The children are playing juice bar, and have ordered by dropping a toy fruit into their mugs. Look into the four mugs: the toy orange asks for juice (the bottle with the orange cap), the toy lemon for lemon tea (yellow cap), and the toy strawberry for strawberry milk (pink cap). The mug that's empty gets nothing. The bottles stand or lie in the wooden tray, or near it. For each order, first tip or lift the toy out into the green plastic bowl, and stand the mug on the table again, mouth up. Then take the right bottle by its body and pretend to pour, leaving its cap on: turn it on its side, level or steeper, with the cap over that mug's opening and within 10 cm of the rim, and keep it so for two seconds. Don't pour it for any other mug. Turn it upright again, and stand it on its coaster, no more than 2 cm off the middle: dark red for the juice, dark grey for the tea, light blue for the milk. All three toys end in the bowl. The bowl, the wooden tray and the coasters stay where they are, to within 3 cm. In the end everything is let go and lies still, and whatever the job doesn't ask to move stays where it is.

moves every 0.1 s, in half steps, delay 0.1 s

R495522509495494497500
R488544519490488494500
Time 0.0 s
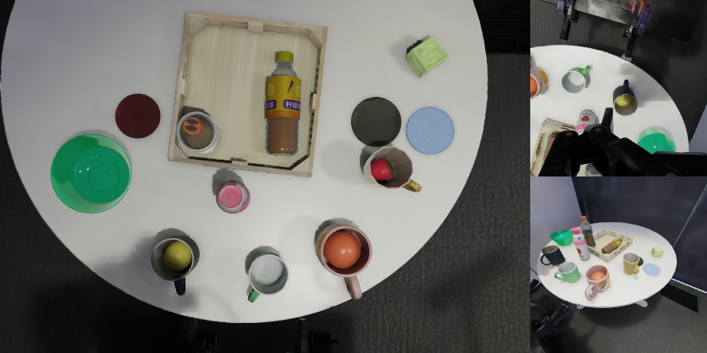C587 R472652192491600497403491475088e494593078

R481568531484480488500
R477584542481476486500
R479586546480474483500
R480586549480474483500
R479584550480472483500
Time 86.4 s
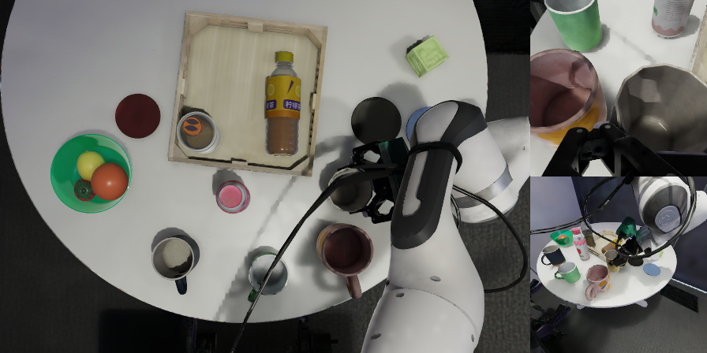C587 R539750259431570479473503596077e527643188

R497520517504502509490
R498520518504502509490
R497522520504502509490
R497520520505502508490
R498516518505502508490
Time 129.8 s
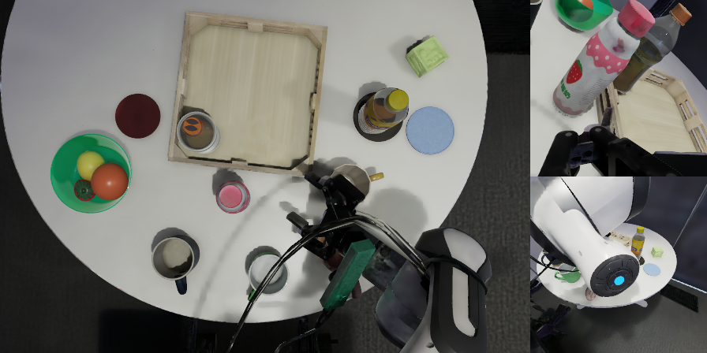C587 R514731259426536556530443577089e521608169

R459528468445512520500
R459526468446512519500
R470516477461508514500
R473514479465506511500
R478514479466506510500
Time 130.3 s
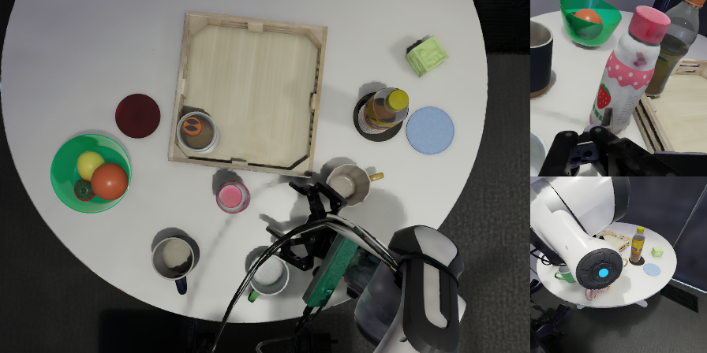C587 R506736254424541551542472586089e518607170

R483512482470506507500
R482512484472506507500
R483508485476504504500
R483508485476504504500
R488504488482502503500
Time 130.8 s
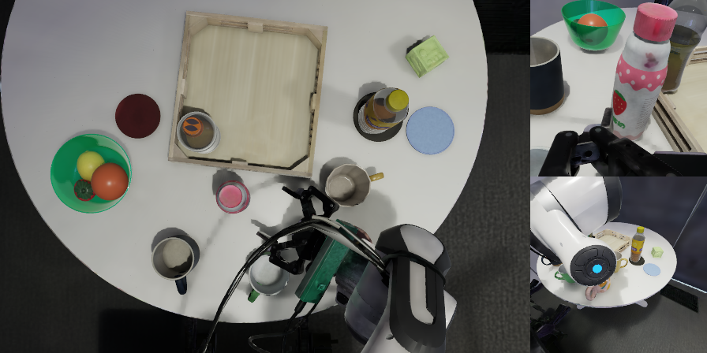C587 R503739252424544548547488587089e517607171

R488504488482502503500
R488506488482502503500
R490504489485502502500
R491504492487500502500
R491502492488500500500
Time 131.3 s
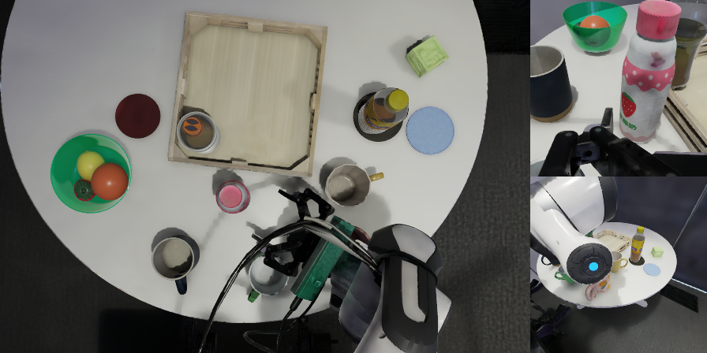C587 R501740251424546546550496587089e516607171

R494502494491498499500
R496500495492498498500
R498500496494498499500
R498498496494498499500
R498498496
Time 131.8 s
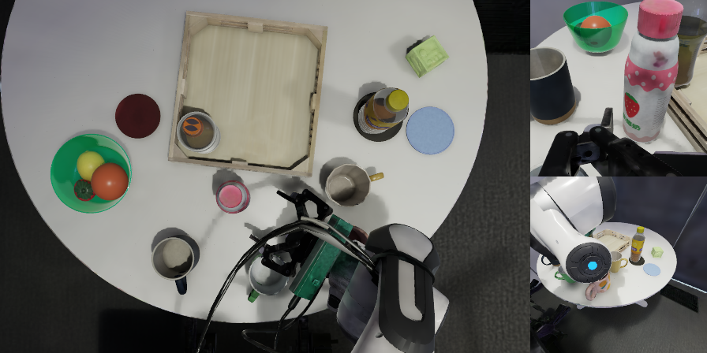C587 R500741250424546545550499586089e515607171

hold
hold
hold
hold
hold
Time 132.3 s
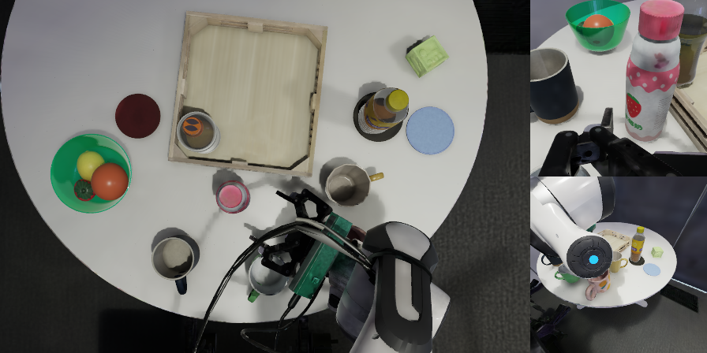C587 R500740250424548543550500587089e515606171

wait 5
R487512510
R470522519
R453532530
R441544539
R441550543
R444552545
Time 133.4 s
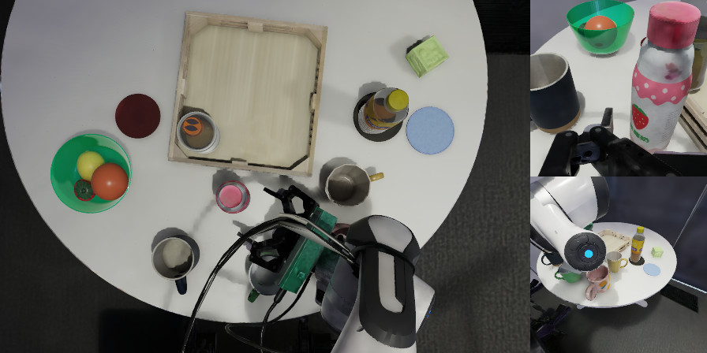C587 R493742252423548542549501587089e513607172

R456550546
R467546543
R477540537506502499500
R485534533506502499500
R493526526506502499500
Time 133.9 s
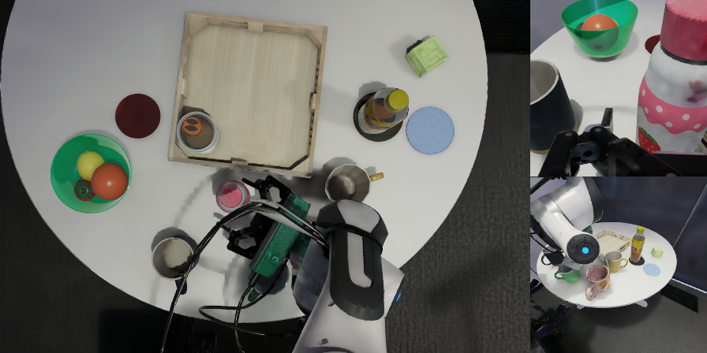C587 R484748256423549541549503587089e511610177

R500522523507502500500
R504518521507502500500
R505516519507502500500
R503516518507502500500
R504516517507502500500
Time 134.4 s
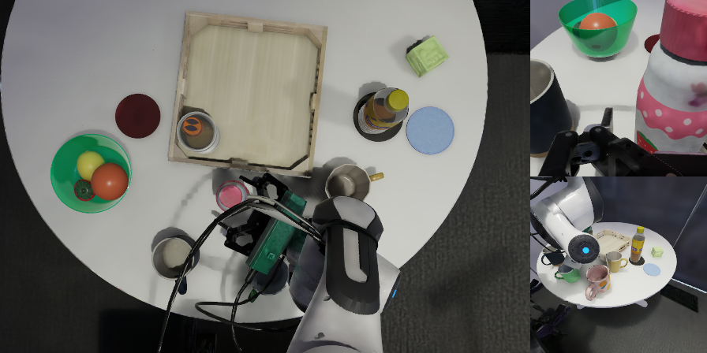C587 R484749257423549542549502587089e511612178

R503516514504502500460
R501514510503500499460
R499508506502500501460
R498500503502500501460
R497496501500500500460
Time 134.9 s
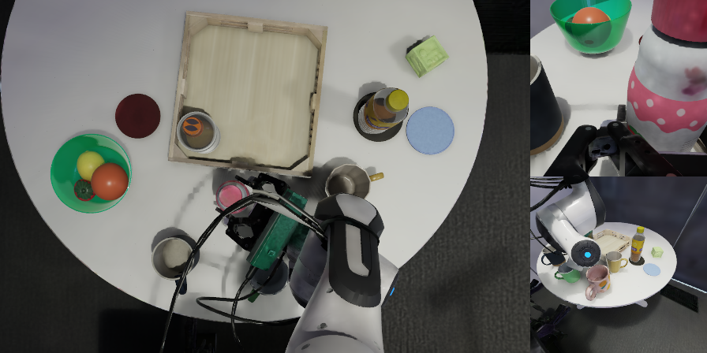C587 R484751259424548544550500587064e511614180

R498494499500500500460
R498494499500500500460
R498494499500500500460
R498494499
R498494499
R498494499
R501494498
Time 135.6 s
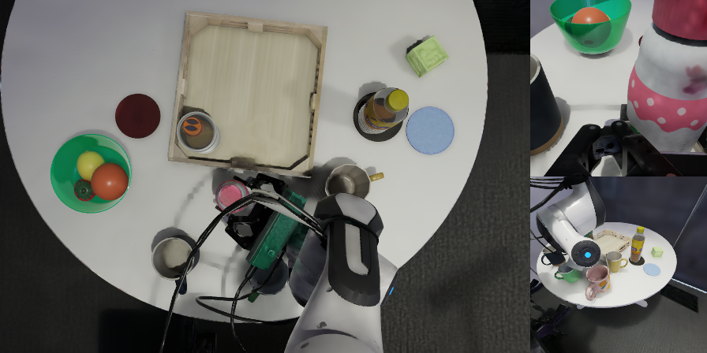C587 R484751259424548544550500587061e511614180

R501494498
R503494499
R503480499
R503466499
R503448499
R501428498
R499424494
R497424489
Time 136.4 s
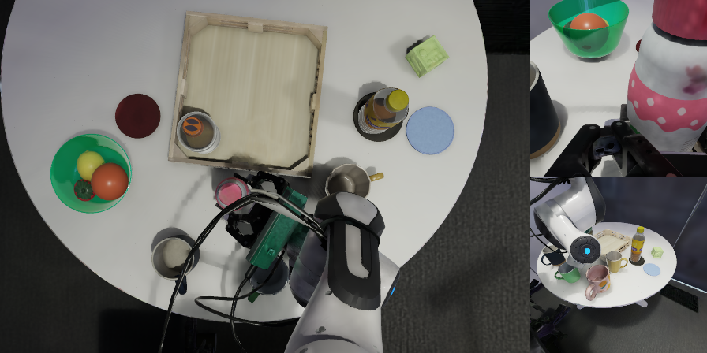C587 R484748261424548545550498587061e510612178

R497438486
R496452483
R497468482494498501490
R498478485494498501490
R499484486494498501490
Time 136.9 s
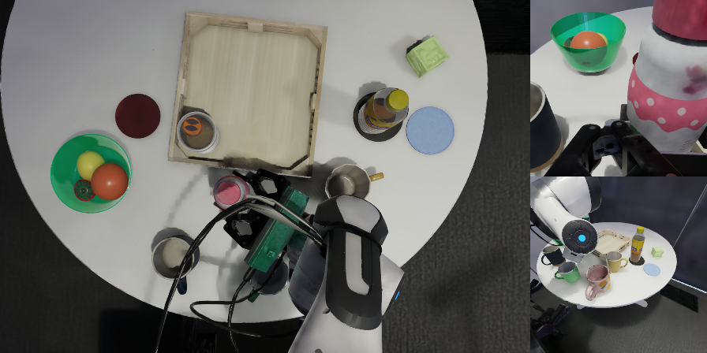C587 R484740261425547545551498586061e509607174

R498486487494498501490
R498484487494498501490
R499484490494498501490
R499484490
R499486494
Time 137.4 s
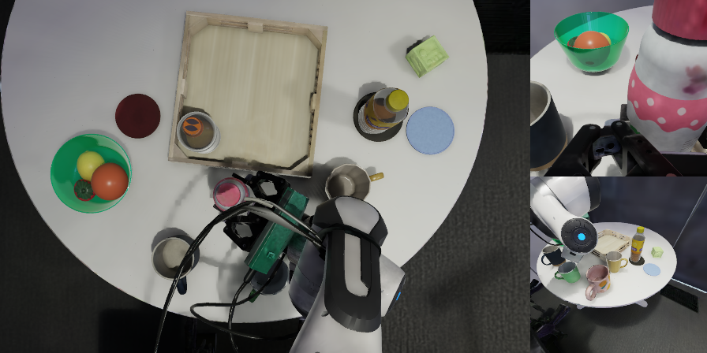C587 R484740260424548544550499587061e508606173

R500490496
R499496497
hold
R500504500
R501504503
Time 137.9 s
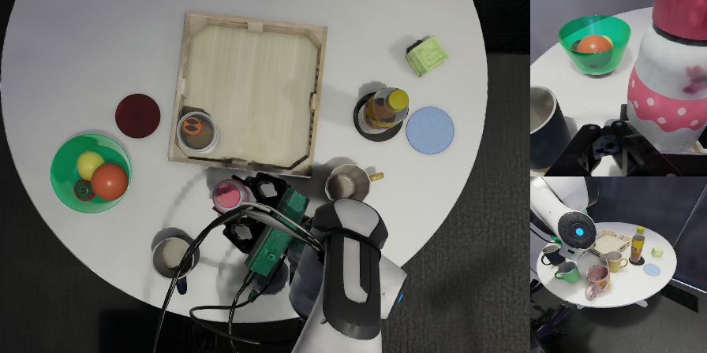C587 R484738259424548544550500587061e508605172

R501504503
R501504503
R507500500493500503490
R514496497484502507490
R524490491470506510490
R532482494462508512490
R537474492457510513490
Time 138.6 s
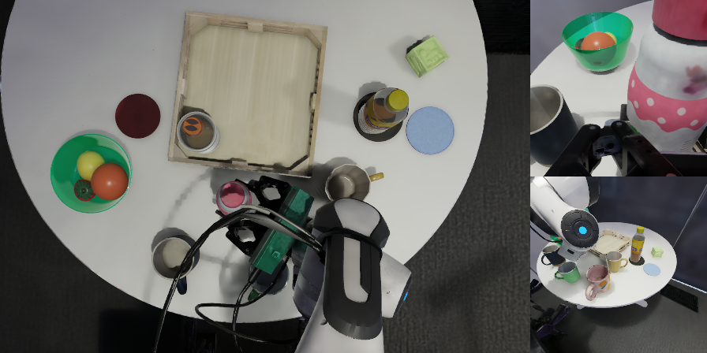C587 R486738257424551540551510585061e508605172

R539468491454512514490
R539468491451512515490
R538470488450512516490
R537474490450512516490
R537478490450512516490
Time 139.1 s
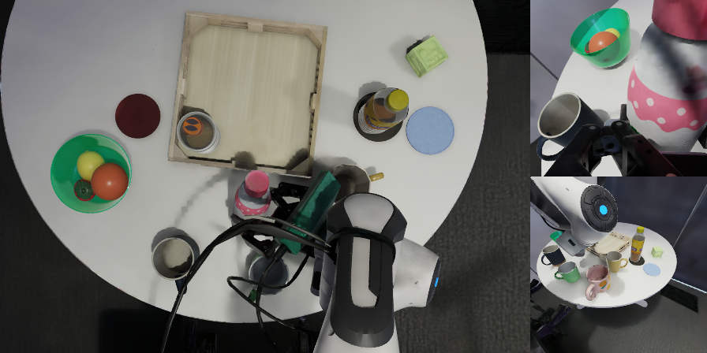C587 R493735253422555529555539574061e509603170

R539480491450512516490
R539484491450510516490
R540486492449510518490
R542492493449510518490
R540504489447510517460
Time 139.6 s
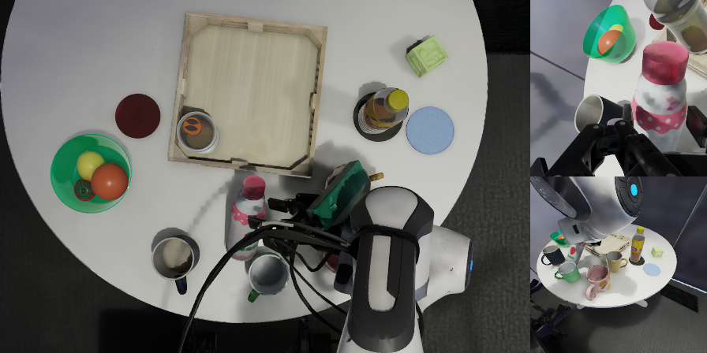C587 R500729250419555517555565553053e511603169

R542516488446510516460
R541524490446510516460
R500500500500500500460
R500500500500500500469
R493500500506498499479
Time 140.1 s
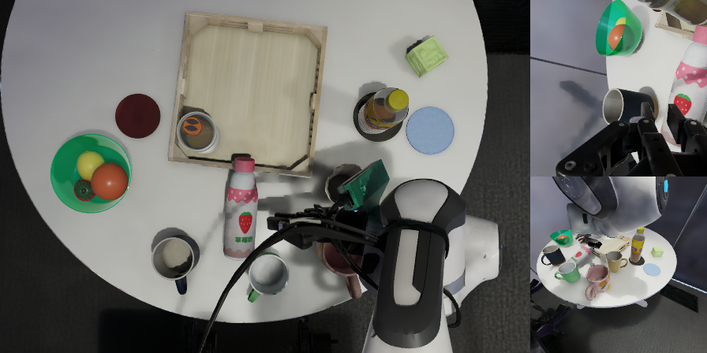C587 R506725246415552509552579532017e514605170

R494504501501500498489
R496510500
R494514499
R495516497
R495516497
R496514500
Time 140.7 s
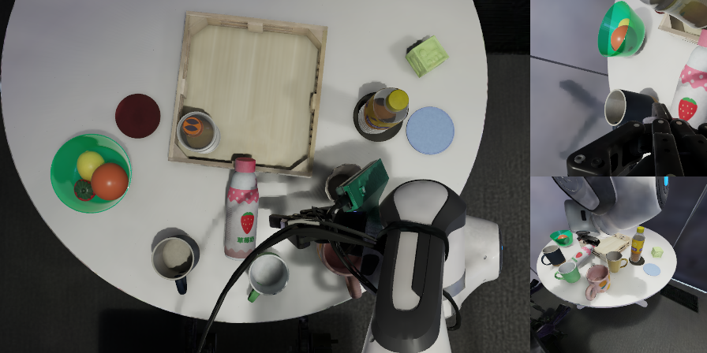C587 R505724246415552509552579533000e513604169

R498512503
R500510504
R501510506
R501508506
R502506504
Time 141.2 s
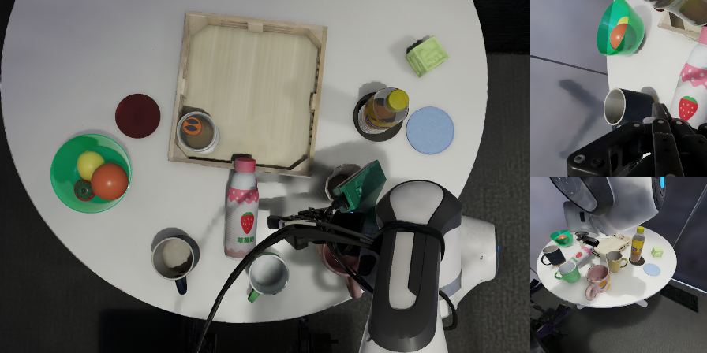C587 R504725246415553508552579533000e513604169

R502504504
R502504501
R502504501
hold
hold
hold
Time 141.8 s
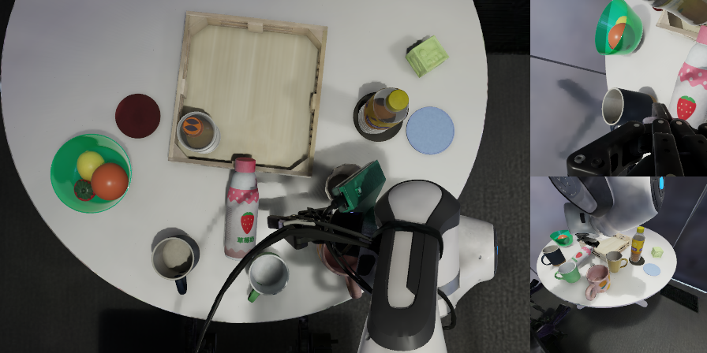C587 R504726246416553508553579533000e513604170

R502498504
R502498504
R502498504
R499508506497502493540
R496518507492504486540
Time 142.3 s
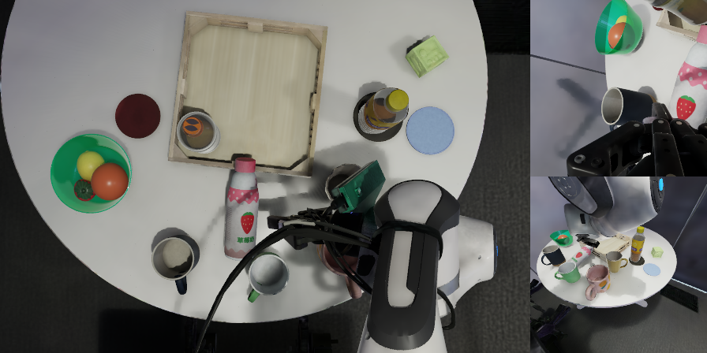C587 R504726246416553508552578533000e513605170

R489532507485506474540
R479544504476506466540
R471550498471506459540
R469548493469506455540
R477530488476506466540
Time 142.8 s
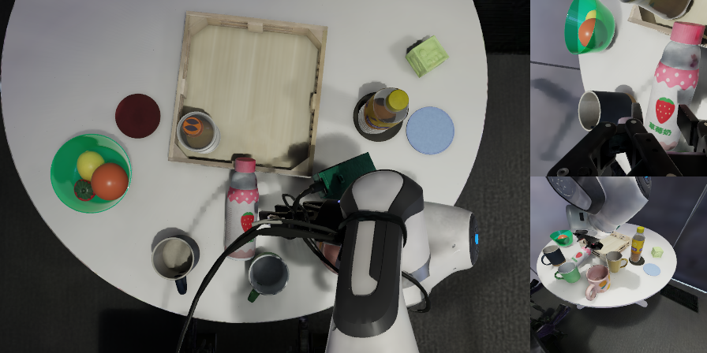C587 R504734250426567506566571526045e509605171

R483520485477506469540
R493516481480506471530
R501510479482506475521
R500508481484506476512
R497506482485506479500
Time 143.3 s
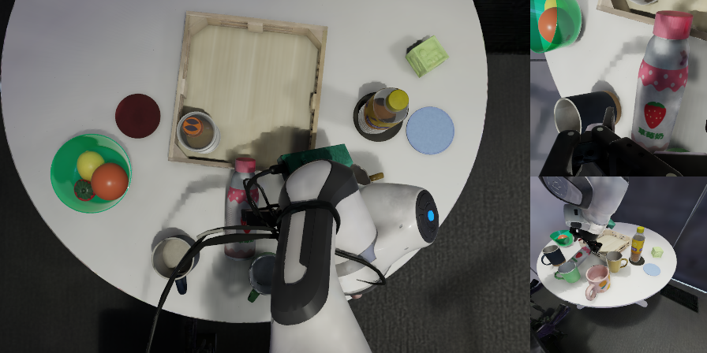C587 R500741250439579500578561517087e502605173

R497506482485506479500
R497500482489504484500
R499502483489504484500
R499504483487504483500
R501500484490504487500
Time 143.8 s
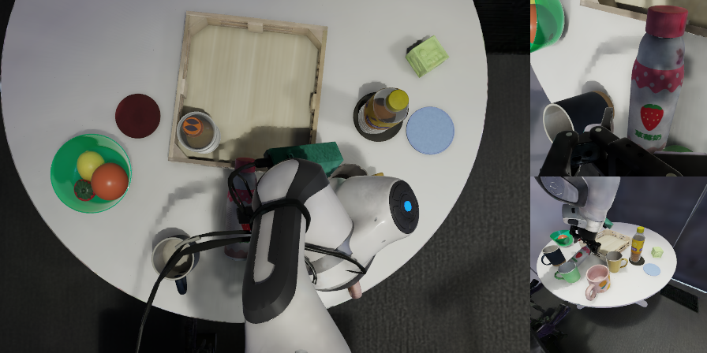C587 R499744250446584497583554513088e499605174

R499500486491504488500
R501500487490504489500
R505500484492502490500
R505498484494502491500
R504496486494502494500
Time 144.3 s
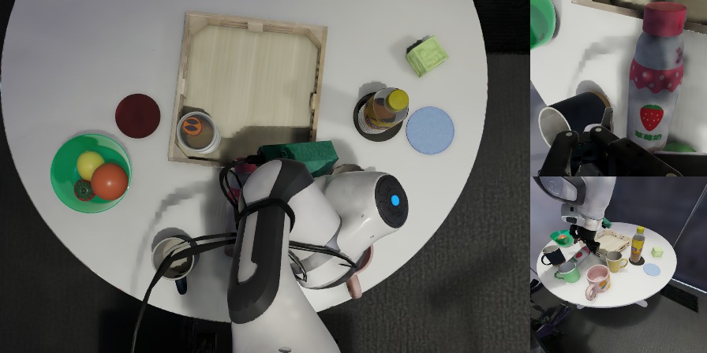C587 R499745250449586495585551510088e497605174

R504496486494502494500
R504496486494502494500
R503496488496502495500
R499494490
R499492494
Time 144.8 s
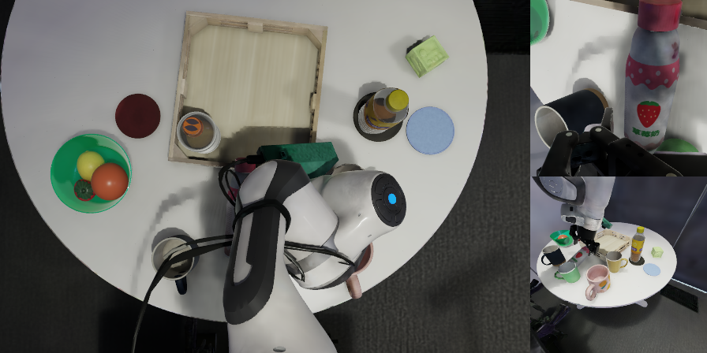C587 R499746249452587493587549509088e496604174

R498492496
R499492497
R501494498
hold
hold
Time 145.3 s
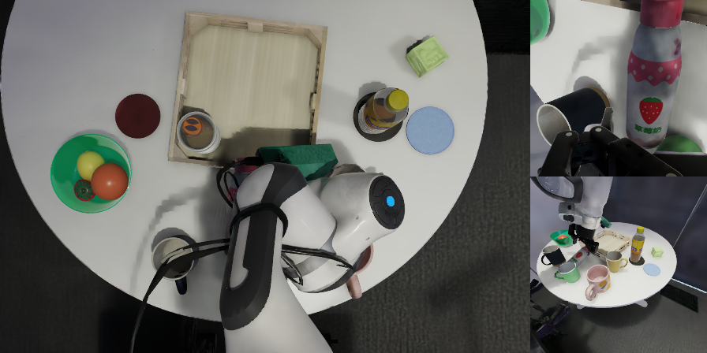C587 R499745248452587493587548508088e496604173

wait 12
R492522502
R483540501
R471560501
R462574500503500502500
R460578501
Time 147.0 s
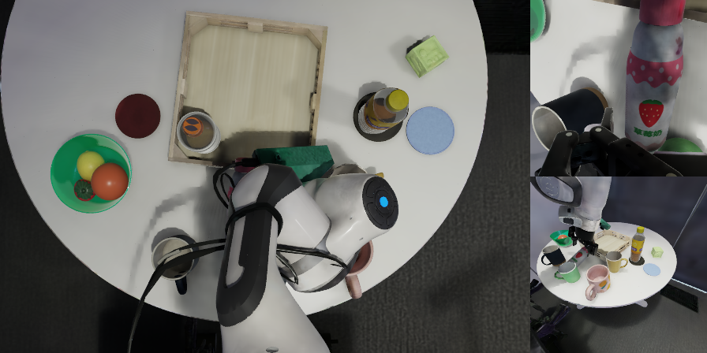C587 R497748248453588493588548508088e496605174

R460576501
R466566502
R472554504
R477540507
R482530510
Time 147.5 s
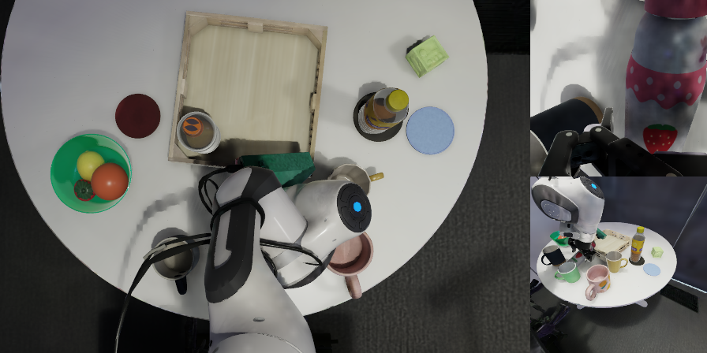C587 R492760246453588493587548508088e495610179

R487520513
R489514514
R491510515
R493508515
R493508515
R493508515
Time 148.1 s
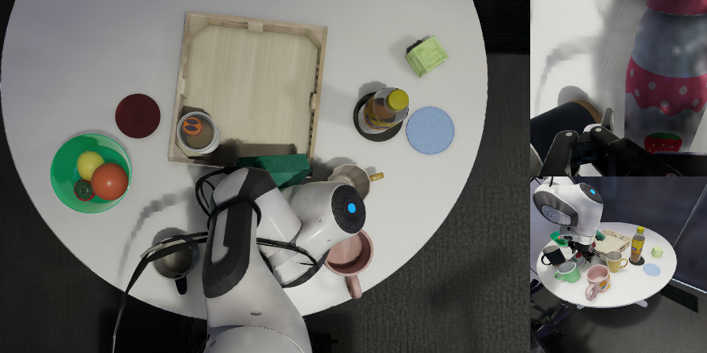C587 R490762246452588493587548508088e494612181

R494508510502500501460
R496506507502500501460
R498504503500500500460
R502502501500500500460
R503498499500500500460
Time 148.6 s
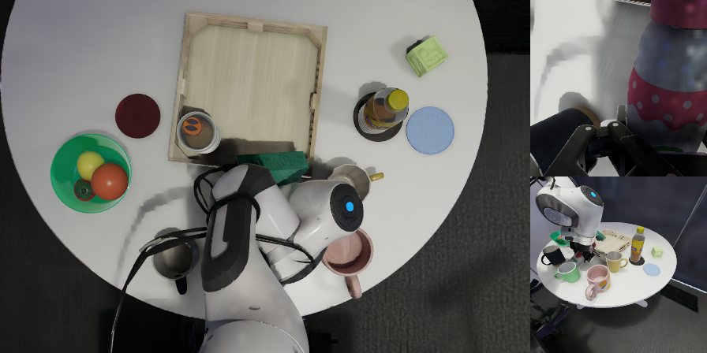C587 R489764248452587494587549509063e494613182

R504498500500500500460
R504498500500500500460
R503498499500500500460
R503498499
R503498499
R503498499
R503498499
R503498499
hold
R503484499
R503472499
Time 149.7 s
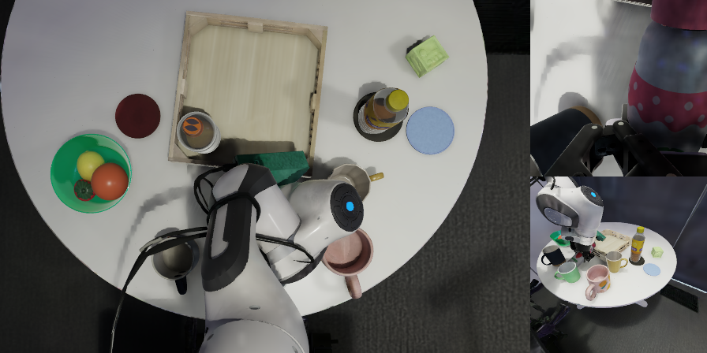C587 R489764248452587494587549509058e494613182

R501452498
R494432499
R488422497
R483414494
R480424487
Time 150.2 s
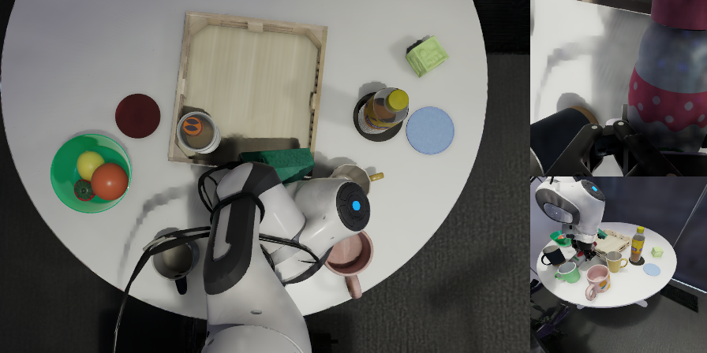C587 R492760250453588496587547510058e493611180

R481434481493502503490
R481450477493502503490
R482460475493502503490
R482468475493502503490
R481470477493502503490
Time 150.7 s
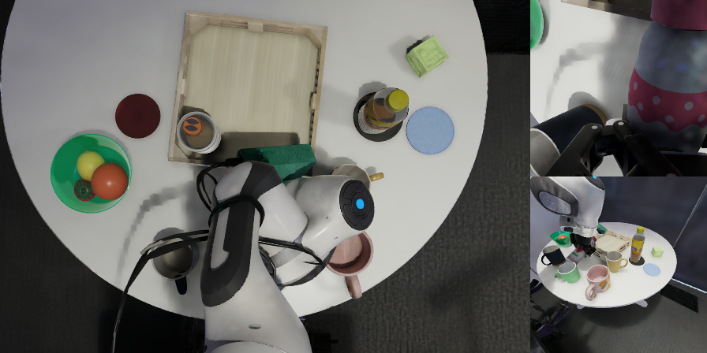C587 R492755250452588496587548510058e493608178

R482468480494502501490
R484468481494500501490
R484468483
R488474488
R493484493
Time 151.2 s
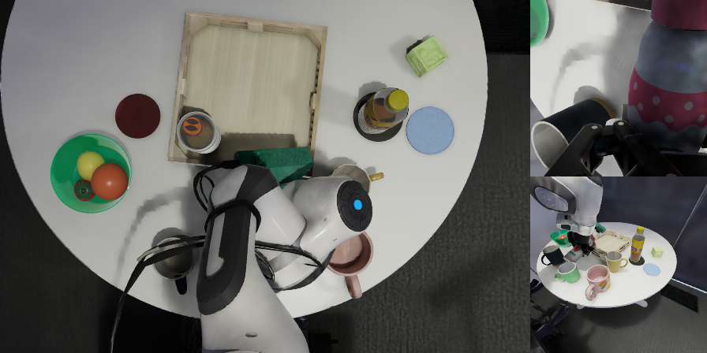C587 R490752248452588494587548509058e493606176

R498496496
R500504500
R501510503
R501510506
R501508506
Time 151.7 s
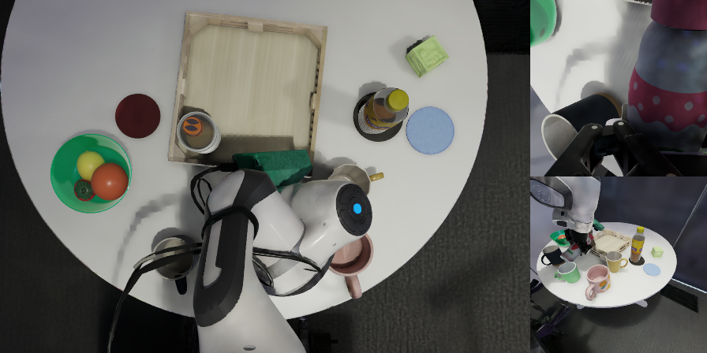C587 R489750247452587494587549509058e493604174

R501508506
R503508507
R503508507
R503508507
R502506508
R504504509
R502502508
R503500507
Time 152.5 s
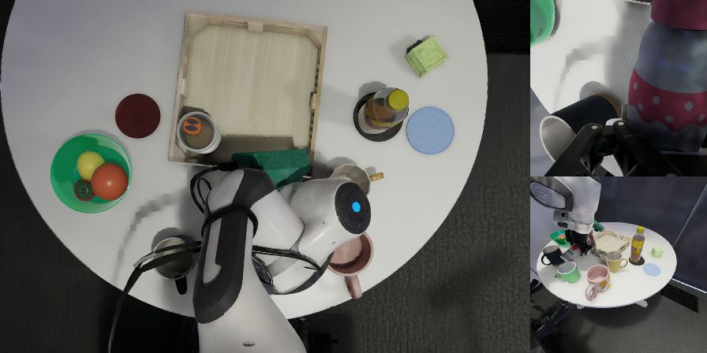C587 R489751247452587494587549509058e493605175

hold
hold
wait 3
R502478497499502502490
R505454496
R519430493494504506490
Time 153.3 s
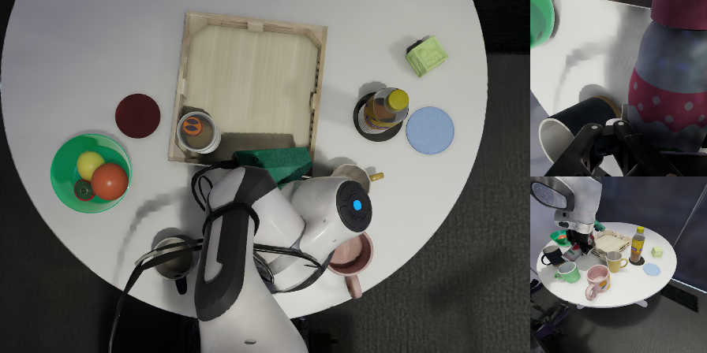C587 R490751248452587494587549509058e493605175

R527410486490506508490
R549406478482508515490
R567412471476512520490
R571428468474512519490
R578446468472514523490
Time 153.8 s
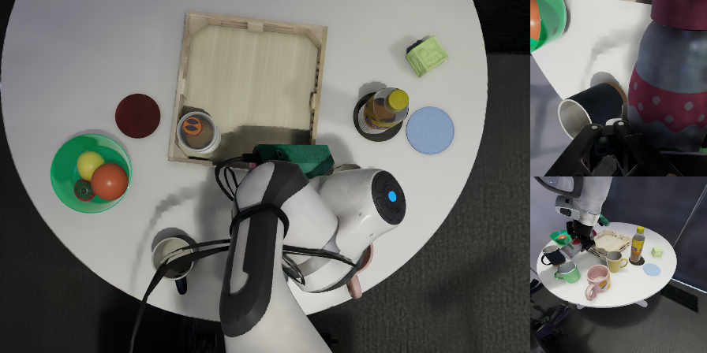C587 R497739246447584489584554502058e497603172

R580460469469514523490
R572470474468512522490
R577480477468512522490
R575488481468510522490
R562492487472508518490
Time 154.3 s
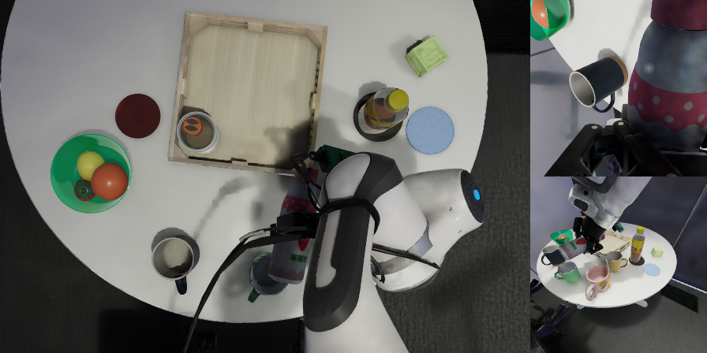C587 R511732241436575482577563487058e505605173

R556494490473506517490
R545494492477506514490
R536494494478504512490
R528492496484502511490
R524492496485502509490
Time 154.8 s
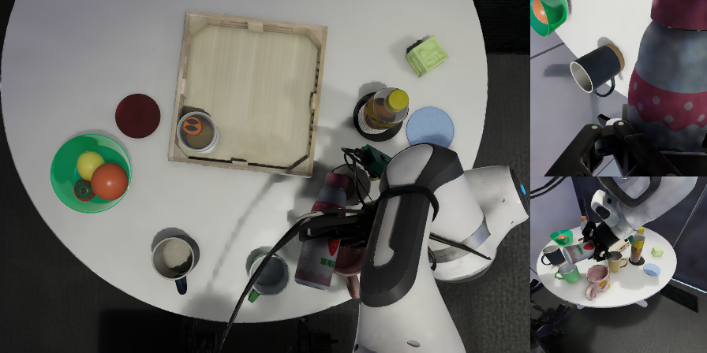C587 R523732237428565477569567474058e514613178

R519492495487502510490
R517490496488502509490
R515490495488502509490
R512490496489502507490
R510490495489500507490
